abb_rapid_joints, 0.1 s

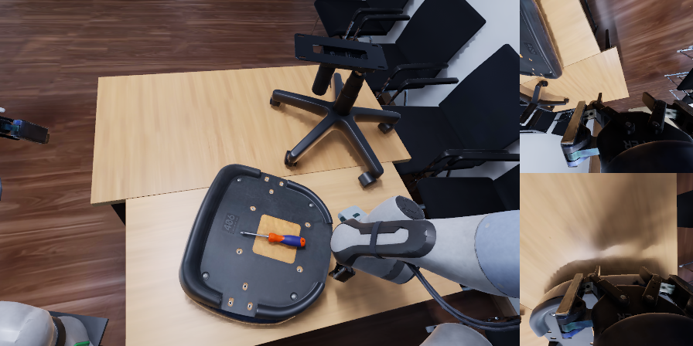R joints 60 -5 -47 -168 22 161 -90, 303 -301 42, -8 17 -98, -98 14 11, 88. L joints 3 -63 6 -159 3 125 7, 348 443 401, 47 1 -88, 0 100 1, 88. Camera 13 -8 912, 54 -4 -84, 11 -99 12
T_ROB_R: MoveAbsJ [59.7,-5.5,-47.2,-168.0,22.0,160.8,-89.7], vmax, fine, tool0;
T_ROB_R: g_MoveTo 87.7;
T_ROB_L: MoveAbsJ [3.4,-63.1,6.3,-159.4,2.5,125.3,7.1], vmax, fine, tool0;
T_ROB_L: g_MoveTo 88.0;

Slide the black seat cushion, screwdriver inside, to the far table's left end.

T_ROB_R: MoveAbsJ [64.3,-2.3,-45.5,-165.9,27.8,161.2,-88.2], vmax, fine, tool0;
